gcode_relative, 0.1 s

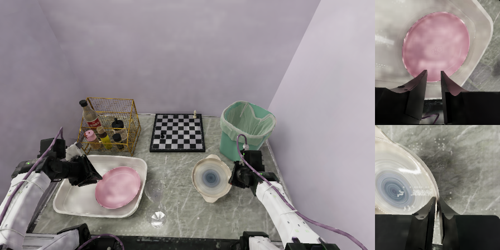R 257 -271 91, 56 13 -82, -15 -96 -25, 5. L 218 307 152, 49 -18 -85, 39 -83 40, 22. Camera -99 -64 803, 70 0 -71, 3 -100 2

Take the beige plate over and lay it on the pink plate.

T1 G91 G1 X0.4 Y10.2 Z3.2 A0.3 B0.3 C0.3 S0.0
T2 G91 G1 X2.5 Y-5.5 Z6.7 A0.1 B0.5 C0.8 S29.1
